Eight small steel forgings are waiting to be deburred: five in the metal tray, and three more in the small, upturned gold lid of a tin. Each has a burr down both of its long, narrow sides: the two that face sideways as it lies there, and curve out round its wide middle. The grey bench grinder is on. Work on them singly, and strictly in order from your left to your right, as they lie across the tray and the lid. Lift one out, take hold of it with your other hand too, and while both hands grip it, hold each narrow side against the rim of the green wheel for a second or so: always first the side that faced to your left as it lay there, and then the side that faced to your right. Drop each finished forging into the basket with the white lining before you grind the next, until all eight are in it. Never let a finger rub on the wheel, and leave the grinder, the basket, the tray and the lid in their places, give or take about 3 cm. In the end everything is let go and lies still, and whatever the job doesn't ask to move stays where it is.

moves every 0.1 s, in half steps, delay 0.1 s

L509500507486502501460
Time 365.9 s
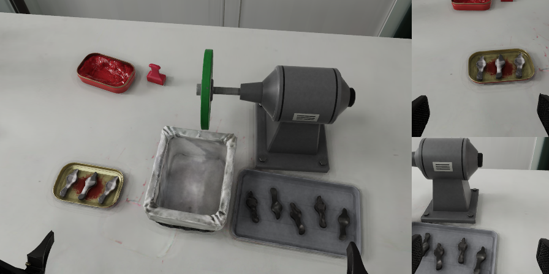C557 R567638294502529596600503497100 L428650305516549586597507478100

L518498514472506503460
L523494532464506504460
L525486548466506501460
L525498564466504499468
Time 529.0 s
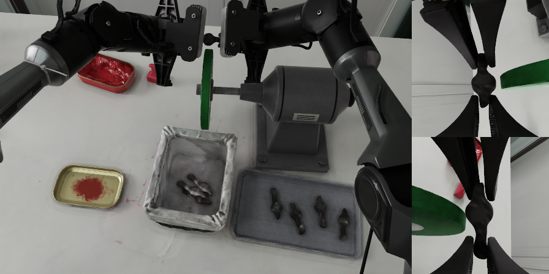C557 R510627386439564547503443582011 L498624385559559556489574433008

hold
hold
hold
hold
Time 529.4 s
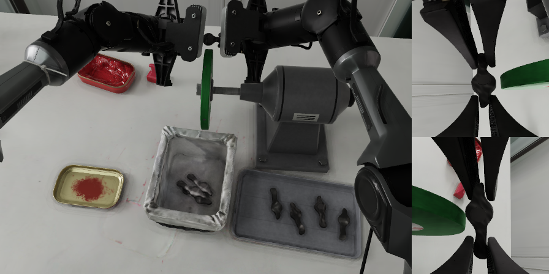C557 R510627386439564547503442582011 L498624385559559556489574433008

hold
hold
hold
R500506498 L498506498
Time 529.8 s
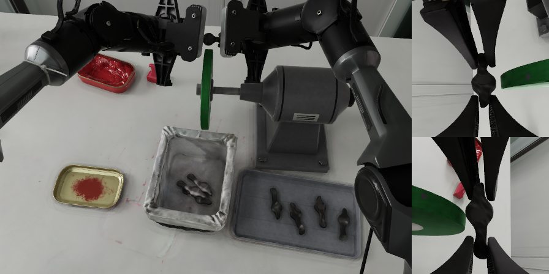C557 R510627386439564547503442582011 L498624385559559556489574433008

R500512496 L497512494
R499514494 L497514494
R501510494 L499510492
R501502494 L499502494
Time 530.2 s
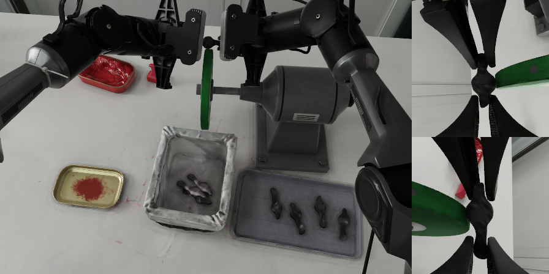C557 R509629386439564547503443582011 L497626385559559555489574433008

R501500494 L499500494
R501500494 L499500492
R501500494 L499500492
R501500494 L499502492
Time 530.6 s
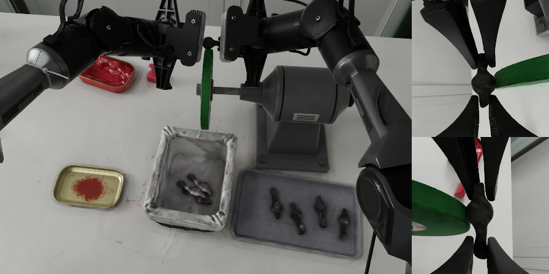C557 R510629386439563548504442581011 L498626385559559556489574434008

R499502494 L499502494
R500502496 L500502496
R500504496 L500504496
R500504498 L500504496
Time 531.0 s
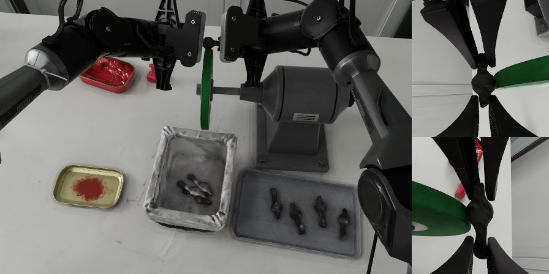C557 R510628386439563548503442581011 L498625384559558556489574434008

R500504498 L500504498
R502506498 L500506498
R502506498 L500506498
R500506500 L500506498
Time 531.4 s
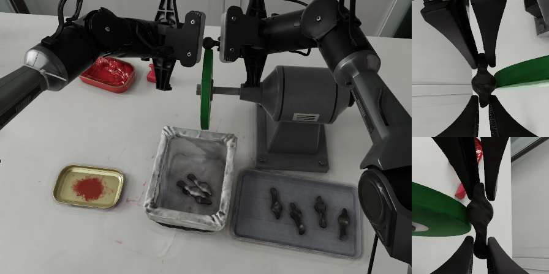C557 R509628385439563548503442581011 L497625384559558556489574434008

R500506500 L500506498
R500506500 L500506498
R500506498 L500506498
R500498504 L500498504
R501490510 L501490510
R500472502496502500490 L500472502494502501493
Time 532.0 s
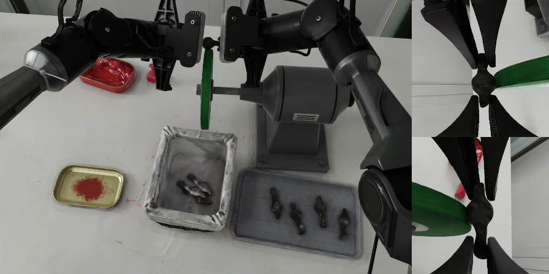C557 R509628385439563548503442581011 L497625384559558556490574434008

R499456494494502501490 L499456494492502501493
R499442466490502499490 L499442468490502499493
R498436444488502497490 L496438446488500497493
R496444426488500497490 L494446426488500497493
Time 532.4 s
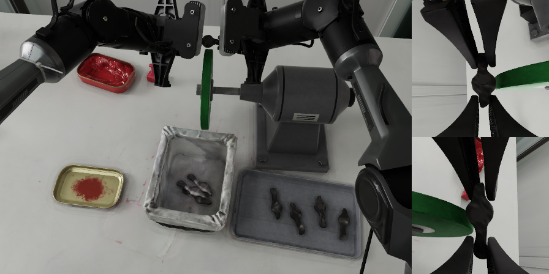C557 R509625382440567543503448585011 L497622381559562551490569428008

R495454416488500497490 L495454416487500495493
R497468428490502497490 L495470428490500497493
R497486428490502497490 L495488430488502497493
R494498426488502497490 L494498426488500497493
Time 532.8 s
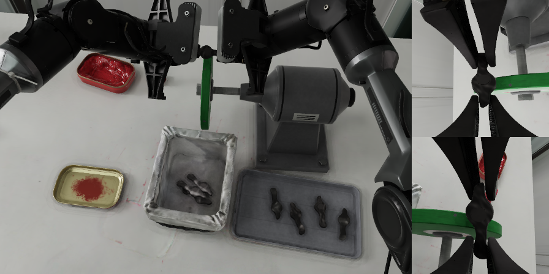C557 R509620369441572537502456590011 L497617369560566546491562422008

R495502430490500497490 L495502432490500497493
R495512434492500499490 L495512434489500495493
R497520436492500499490 L497522436489500495493
R499520448494502499490 L499520448493500495493
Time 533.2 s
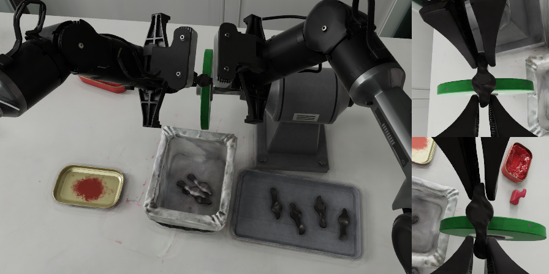C557 R508624356443577529501466594011 L496621356560570539492554416008

R498528456494500499490 L498528456493498495493
R496536458494500499490 L498538460493498495493
R497532468496500498490 L499532470493498495493
R496538478494500501490 L500538480493498495493
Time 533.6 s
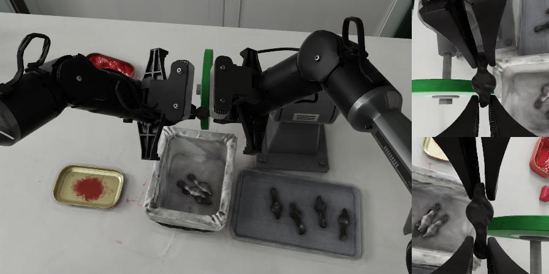C557 R507632346445581521500474597011 L495630346561572533493546412008

R497540488496500500490 L499538490495498494493
R497538492496500500490 L499538494497498494493
R498534504496500500490 L501534506497498494493
R499530512 L501530514498498496493
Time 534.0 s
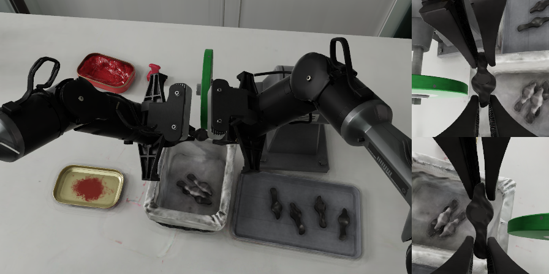C557 R507640341446583516498480598011 L495638341563573529494541409008

R500526516498502502490 L502524518498500496493
R498520518 L502518518
R498512516500502502490 L502510516
R498506518 L502504518502498498493
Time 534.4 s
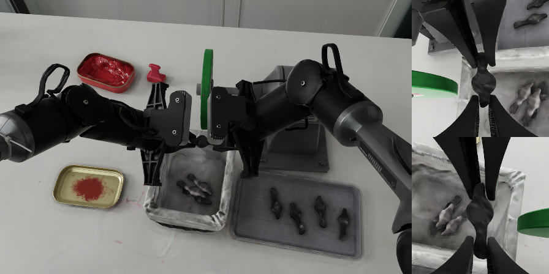C557 R507646342447583513498483599011 L495643342563573526495538408008

R500504520500500502490 L502502520
R500504524 L502502524502498498493
R501504526 L503502526500498498493
R501500526502502502490 L504498524
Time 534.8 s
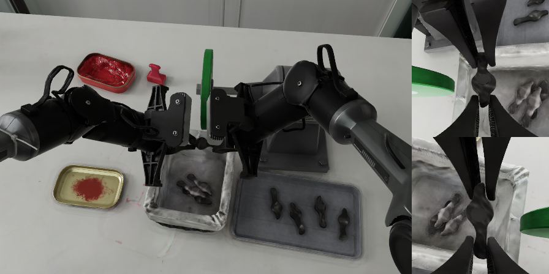C557 R507649343447584511498485599011 L495646343563573525495536407008

R500494522 L504492522
R500490518 L502488520
R502488516 L504488516
R502488516 L504486516
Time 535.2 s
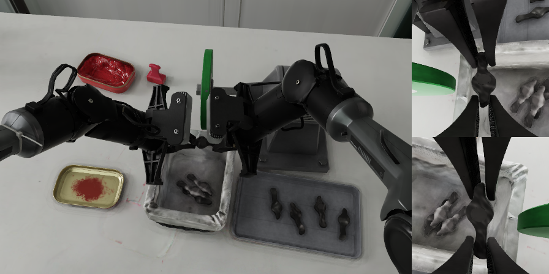C557 R507650344447584511497486599011 L495647344563574525496536407008

R501490514 L503486514
R501492512 L505488514
R501494508 L503492510
R500496504 L503494506
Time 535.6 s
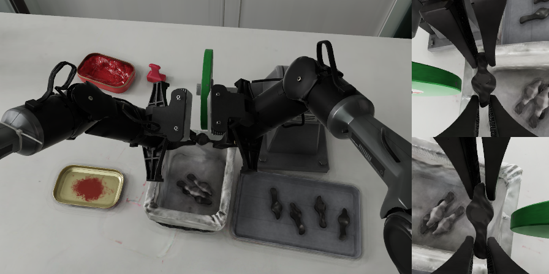C557 R507649345446584512497484599011 L495646345563573526496537407008

R498500500 L500496504
hold
hold
hold
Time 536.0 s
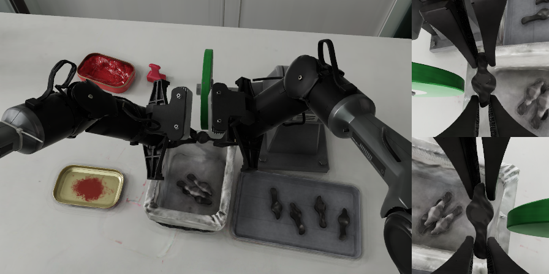C557 R507648346446583512498484599011 L495646346563573526496537407008

hold
hold
hold
hold
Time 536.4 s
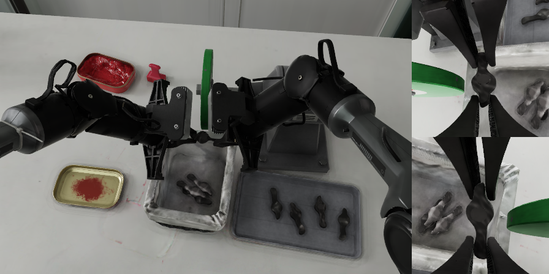C557 R507648346446583512498484599011 L495646346564573526496537407008

hold
hold
hold
hold
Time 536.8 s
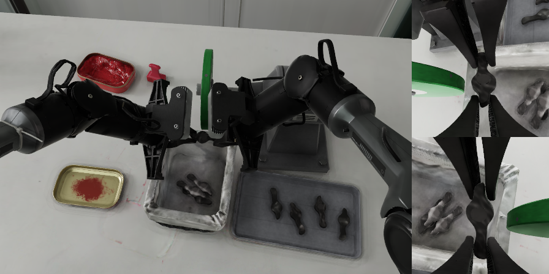C557 R507648346446583513498484599011 L495646346564573526496537407008

hold
hold
hold
hold
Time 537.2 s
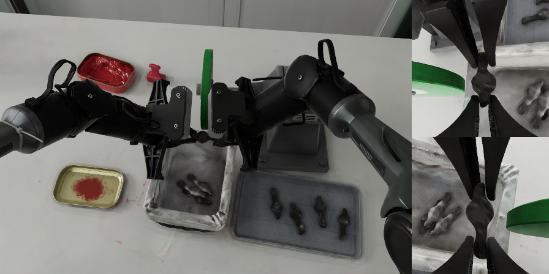C557 R507648346446583513498484599011 L495646346564573526496537407008

hold
hold
hold
hold
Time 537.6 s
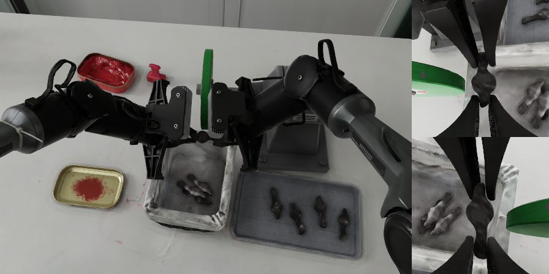C557 R507648346446583513498484599011 L495646346564573526496537407008

hold
hold
hold
hold
